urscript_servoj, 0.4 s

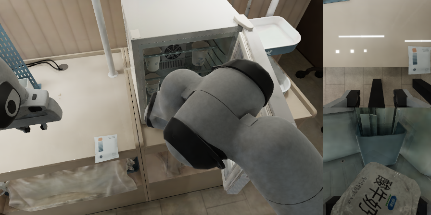R joints 50 46 -28 -122 61 198 40, 606 -244 99, 62 -27 -74, -41 -91 -1, 77. L joints 2 -7 -3 -142 0 136 44, 462 325 238, 1 1 -100, 1 -100 -1, 39. Camera -3 0 833, 61 -13 -78, -20 -98 0
servoj([0.8760, 0.7973, -0.4806, -2.1335, 1.0697, 3.4531, 0.7004]) # right
rq_move(2) # right
servoj([0.0346, -0.1167, -0.0547, -2.4862, -0.0058, 2.3764, 0.7607]) # left
rq_move(128) # left

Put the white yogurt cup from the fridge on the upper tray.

servoj([0.8896, 0.7915, -0.4912, -2.1500, 1.0597, 3.4490, 0.7134]) # right
servoj([0.0420, -0.1729, -0.0424, -2.5073, -0.0098, 2.3347, 0.7860]) # left
rq_move(125) # left
